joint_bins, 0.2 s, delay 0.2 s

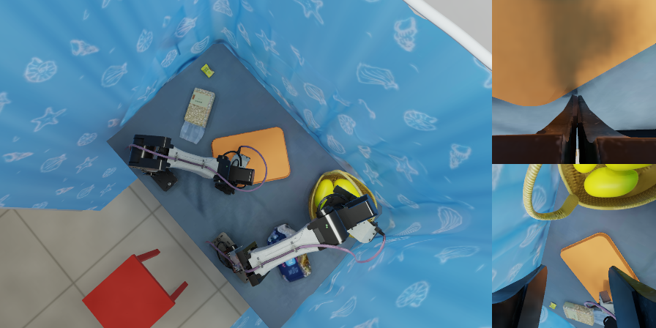R joints -15 101 123 -85 -2 60, 367 -290 312, 45 -8 -89, -87 -29 -41, 59. L joints -51 99 54 -38 5 -72, 149 -31 20, 1 -15 -99, 34 -93 15, 0. Camera 137 -149 1356, 10 11 -99, 74 -67 0

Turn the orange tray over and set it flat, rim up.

128 128 128 128 128 128 177 129 127 127 129 129 129 0
